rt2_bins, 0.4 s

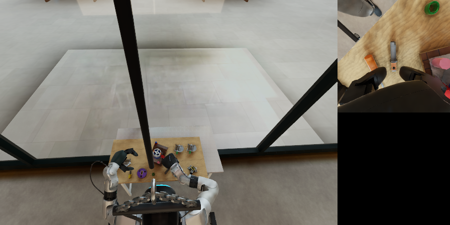R 302 -55 105, 5 -4 -100, 65 76 0, 23, tips -26 63 125, -26 93 122, -58 39 54. L 291 148 228, 0 -76 -65, 92 -26 30, 60, tips 17 42 128, 18 109 127, 46 35 50. Camera -75 -17 1056, 66 -4 -75, -5 -100 1

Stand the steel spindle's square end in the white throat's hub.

0 128 128 120 128 128 128 199 128 128 128 128 128 128 128 128 128 128 128 128 128 128 128 76 128 128 128 128 128 128 128 128 128
